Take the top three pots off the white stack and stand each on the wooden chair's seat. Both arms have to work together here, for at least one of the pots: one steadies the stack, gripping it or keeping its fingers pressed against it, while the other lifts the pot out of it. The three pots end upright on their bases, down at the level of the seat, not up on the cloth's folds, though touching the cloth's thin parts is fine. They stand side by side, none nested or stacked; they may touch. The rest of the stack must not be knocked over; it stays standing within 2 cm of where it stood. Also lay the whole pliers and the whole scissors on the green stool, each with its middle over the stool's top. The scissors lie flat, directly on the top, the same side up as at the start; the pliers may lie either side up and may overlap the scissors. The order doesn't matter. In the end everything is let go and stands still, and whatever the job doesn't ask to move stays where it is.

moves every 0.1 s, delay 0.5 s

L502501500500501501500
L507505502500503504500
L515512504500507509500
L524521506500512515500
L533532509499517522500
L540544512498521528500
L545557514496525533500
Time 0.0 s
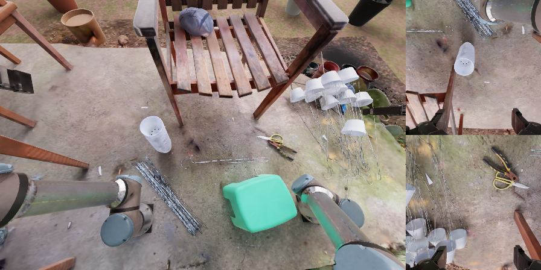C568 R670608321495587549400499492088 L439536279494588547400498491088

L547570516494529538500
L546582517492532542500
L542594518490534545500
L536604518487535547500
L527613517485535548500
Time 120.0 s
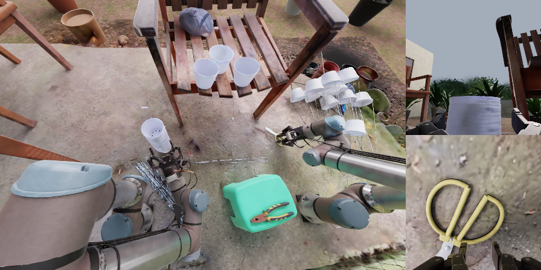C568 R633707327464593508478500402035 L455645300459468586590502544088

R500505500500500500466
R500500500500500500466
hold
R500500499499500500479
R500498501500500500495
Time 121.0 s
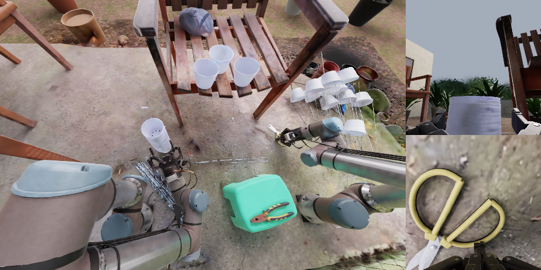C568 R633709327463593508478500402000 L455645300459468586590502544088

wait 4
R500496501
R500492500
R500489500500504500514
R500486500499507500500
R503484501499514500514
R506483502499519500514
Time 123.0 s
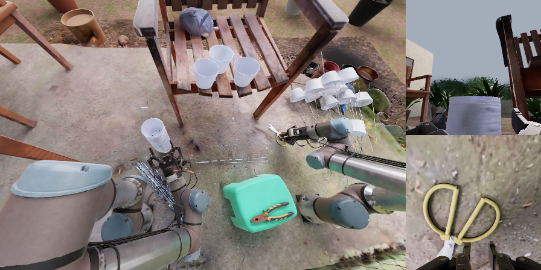C568 R637702330467593518453500412026 L455645300459468586590502544088

R508500502500508500511
R508500502500507500511
R507500502500507500511
R507501502500507500511
R507501502500507500500
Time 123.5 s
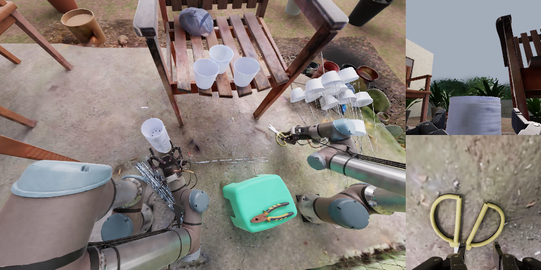C568 R641702331469593522443500418038 L455645300459468586590502544088

R507501501500506500500
R506501501500506500500
R506500501500505500500
R505500501500505500500
R505500501500504500500
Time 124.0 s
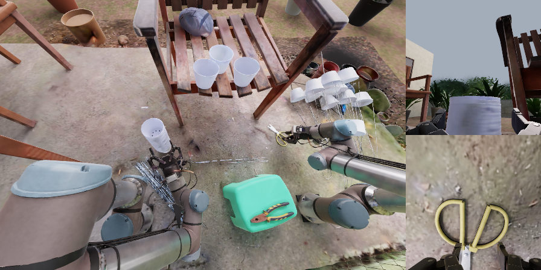C568 R643701332471593524436500423049 L455645300459468586590502544088

R504501500500504500500
R504501500500503500506
R504501500499503500506
R504501501499504500506
R504500501499504500506
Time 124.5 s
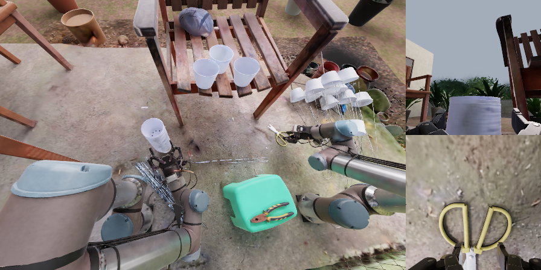C568 R645701333473593526432500426049 L455645300459468586590502544088

R504500501500504500500
R504500501500504500500
R504500501500504500500
R503500500
R502501500
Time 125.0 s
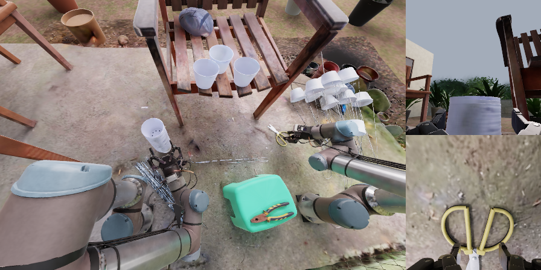C568 R646701333474593526430500429055 L455645300459468586590502544088

hold
hold
hold
R500507499
R499513498
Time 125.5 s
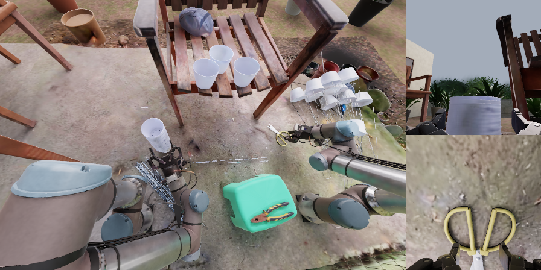C568 R647701333475593527427500432055 L455645300459468586590502544088

R499517498
R499519498
R499519498
R499517499
R499515499
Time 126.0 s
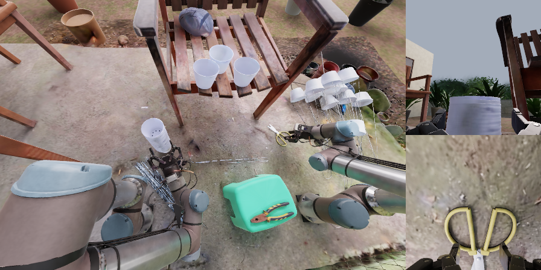C568 R648702333475593527427500432055 L455645300459468586590502544088

R499514499
R499511499
R499510499
R499509500
R499506500500500500460
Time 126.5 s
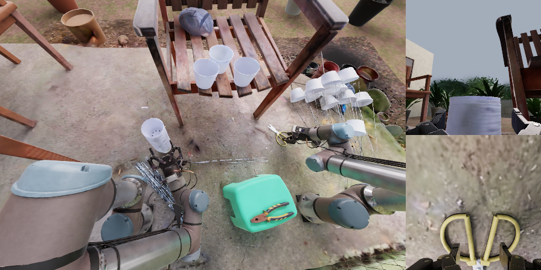C568 R647707333475593527426500432055 L455645300459468586590502544088

R500504500500500500460
R500503500500500500460
hold
R500501500500500500460
R500501500500500500473
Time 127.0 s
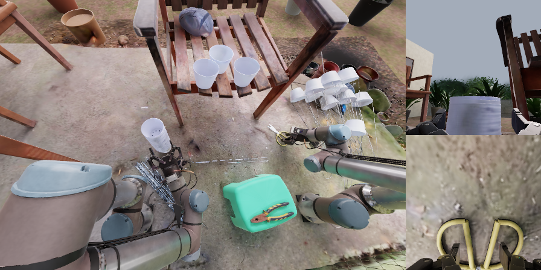C568 R647710333475593527426500432055 L455645300459468586590502544088

R500500499500500500480
R500500499500500500480
R500500499500500500480
hold
hold
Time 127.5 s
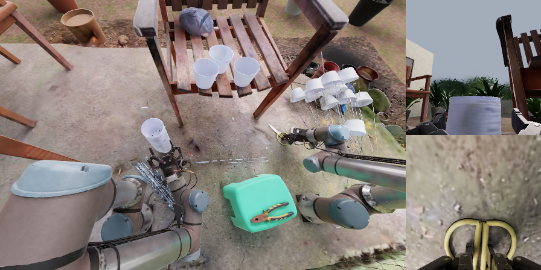C568 R647711333475593528426500432020 L455645300459468586590502544088

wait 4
R500494499
R500487499
R500486500
R499482501
R499480502
R499484502
R499488502
R499492502
R499495502
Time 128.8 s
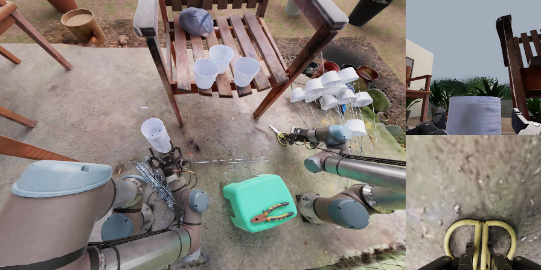C568 R647709332475593527426500432020 L455645300459468586590502544088

R499496502
R499497501
R499498501
hold
hold
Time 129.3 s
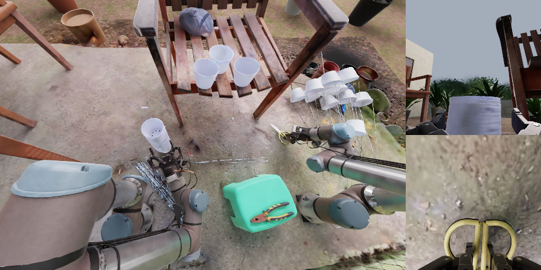C568 R647705332475593527426500432020 L455645300459468586590502544088

hold
hold
R494497499500498500490
R476488497500493500490
R450474490500486500490
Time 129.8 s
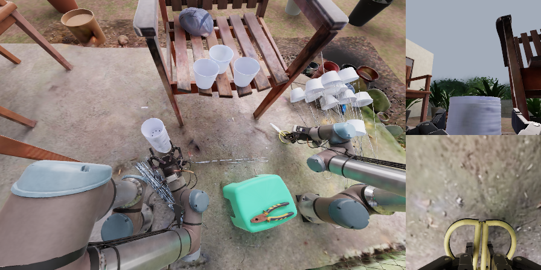C568 R647704333475593528426500432020 L455645300459468586590502544088

R420456480500478500490
R394438463500470500490
R411447466500474500490
R402436448499470500490
R400427428499466500490
R421440438500472500490
R421432419500468500490
R429428405500465500490
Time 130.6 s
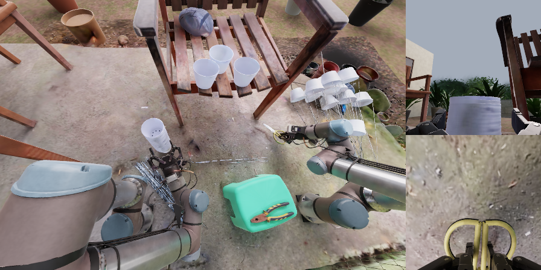C568 R627693328470593523441500419020 L455645300459468586590502544088

R447442422500472500490
R456439413500470500490
R468442413500472500490
R477447416500473500490
R486457431500478500490
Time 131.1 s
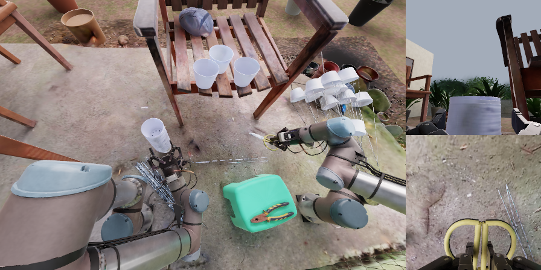C568 R601674308465593512469500405020 L455645300459468586590502544088

R493471452500485500490
R497483472500491500490
R499491485500495500490
R500496493
R500498497
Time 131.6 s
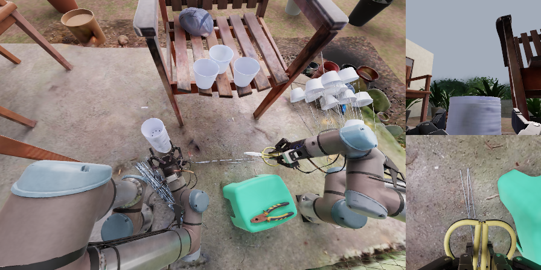C568 R590658285463593502495500400020 L455645300459468586590502544088

R500499498
hold
hold
R498500492500498500490
R493502473500493500490
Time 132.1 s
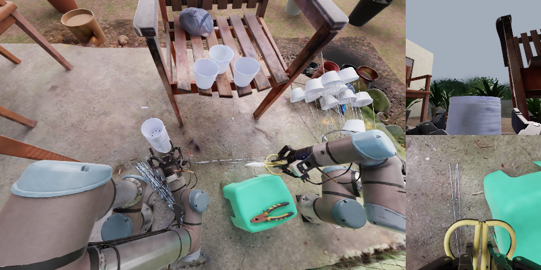C568 R588652276463593498505500400020 L455645300459468586590502544088

R489504449500487500490
R488507428500482500490
R490509419500480500490
R494509429500482500490
R497507449500487500490
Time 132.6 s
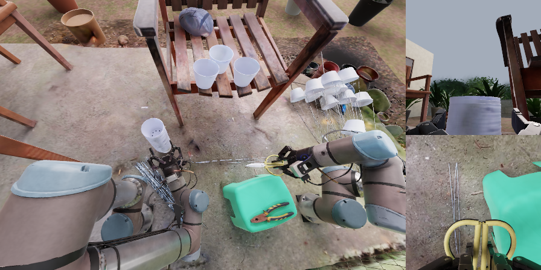C568 R588652274463593498507500400020 L455645300459468586590502544088

R500505469500492499490
R500503484500496499490
R501503493
R501502497
R500502499
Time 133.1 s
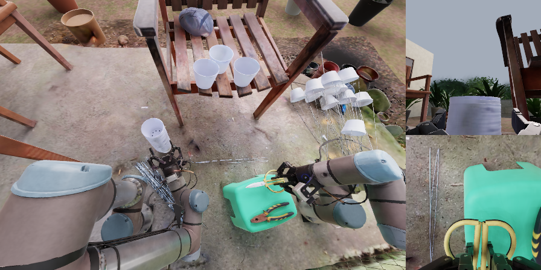C568 R585653253463593491525500403020 L455645300459468586590502544088

hold
hold
hold
hold
hold
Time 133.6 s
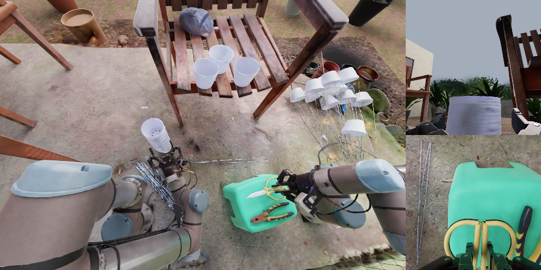C568 R585654249464593489529500404020 L455645300459468586590502544088

R500505501
R500510501
R500515500
R500519500
R500520500
R500519500
R500516500
R500513500
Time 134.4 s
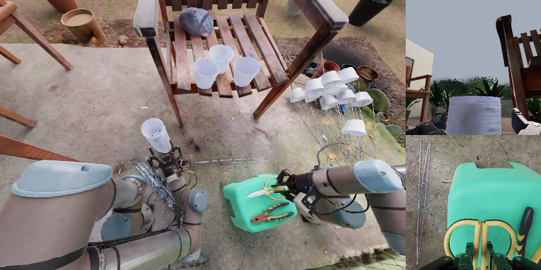C568 R585655249464593490528500404020 L455645300459468586590502544088

R500509500500500500514
R500506499500500500512
R501503499500500500512
R501501499500500500512
R500500499500499500510
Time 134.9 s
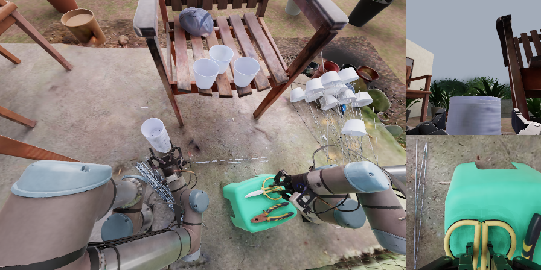C568 R585661250464593490528500404020 L455645300459468586590502544088

R500499500
R500493500
R500487500
R500481500
R500482500
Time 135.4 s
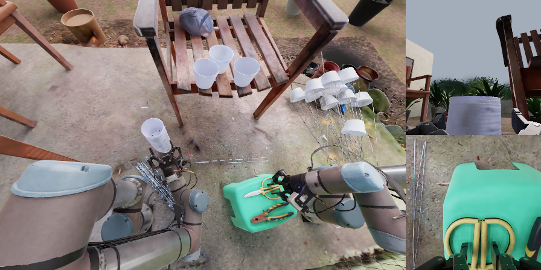C568 R585663249465593490528500404032 L455645300459468586590502544088

R500480500
R500479500
R500479500
R500479500500501501540
R500479500500501501540
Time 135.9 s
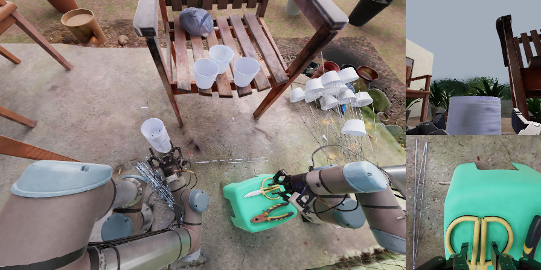C568 R585660249465593489529500404032 L455645300459468586590502544088

R500484500500501501540
R500489500500500500540
R499493500500500500540
R499496500500500500527
R499497500500500500515
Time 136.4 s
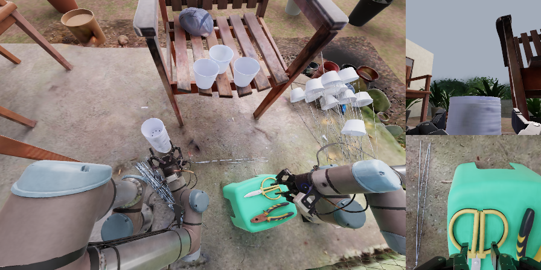C568 R585655249464593489529500404032 L455645300459468586590502544088

R500499500500500500516
R500499500500500500506
hold
hold
hold
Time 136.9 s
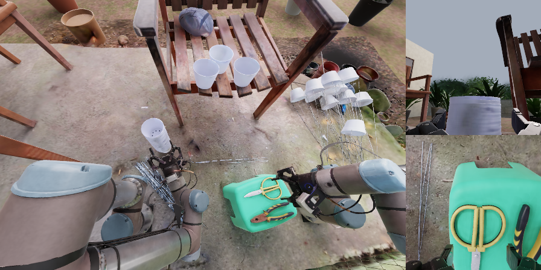C568 R585652249464593490529500404082 L455645300459468586590502544088

R499488500
R498460500
R499433500
R500427500
R501441500
R502461500
R502478500
R501489500
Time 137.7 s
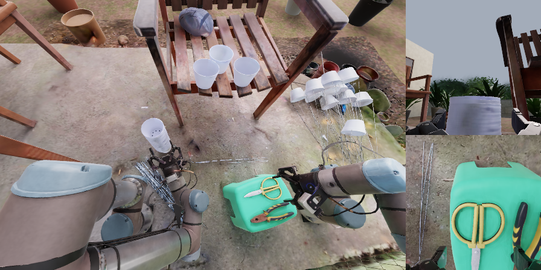C568 R585646249464593489529500404088 L455645300459468586590502544088

R500495500
hold
hold
hold
hold
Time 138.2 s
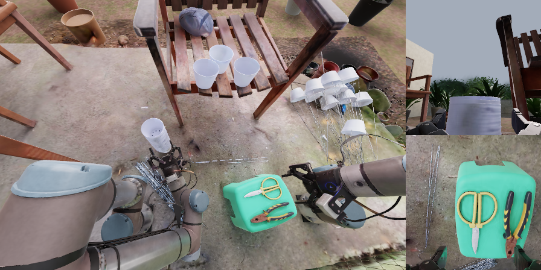C568 R585632249464593489529500404088 L455645300459468586590502544088

hold
hold
hold
hold
hold
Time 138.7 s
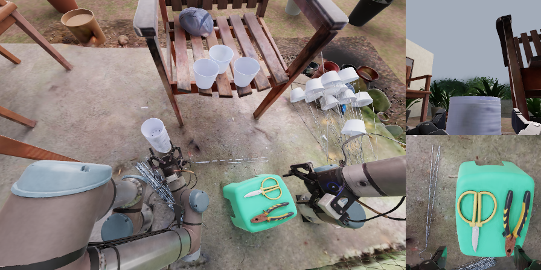C568 R585631249464593489529500404088 L455645300459468586590502544088

hold
hold
hold
hold
hold
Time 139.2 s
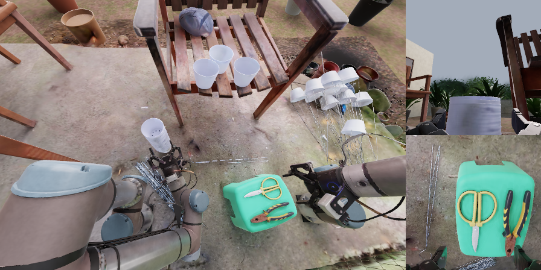C568 R585631249464593489529500404088 L455645300459468586590502544088

hold
hold
hold
hold
hold
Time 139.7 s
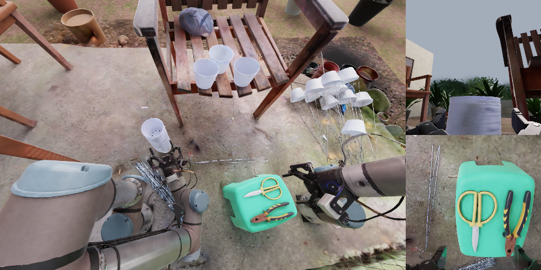C568 R585632249464593489529500404088 L455645300459468586590502544088

done
